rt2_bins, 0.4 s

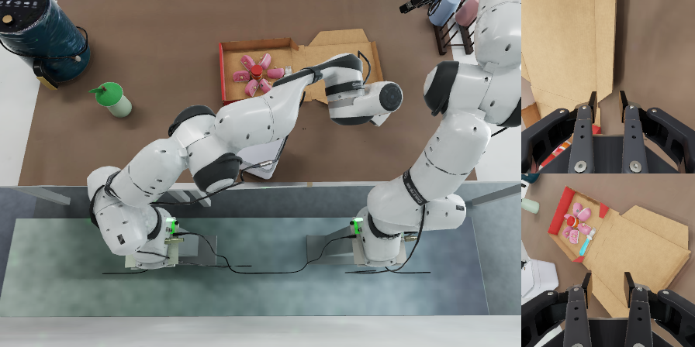R 627 -450 268, -6 71 -70, 51 -58 -63, 39. L 394 -276 89, 43 10 -90, -89 -8 -44, 31. Camera -156 16 1131, 27 0 -96, -1 -100 0

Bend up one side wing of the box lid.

0 128 128 128 128 128 128 142 128 129 118 128 128 128 165
